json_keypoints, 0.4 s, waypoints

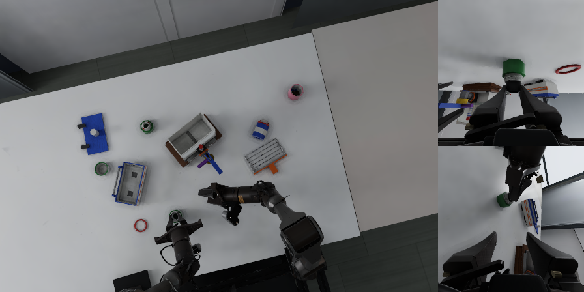R 283 -26 73, 17 86 -48, 47 36 81, 60. L 238 98 57, 71 11 -70, -15 99 0, 27. Camera 237 -64 1499, 15 -3 -99, -22 -98 0
{"right": {"points": [262.3, -128.9, 131.2, 264.7, -40.3, 41.0, 301.9, -11.6, 105.3]}, "left": {"points": [153.1, 85.4, 140.5, 234.5, 121.8, 56.8, 241.5, 75.0, 56.7]}}

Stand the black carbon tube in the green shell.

{"right": {"points": [262.4, -128.8, 131.2, 264.5, -40.4, 40.9, 302.0, -11.6, 105.3]}, "left": {"points": [153.2, 85.2, 140.7, 233.8, 127.1, 57.0, 242.5, 69.3, 56.8]}}
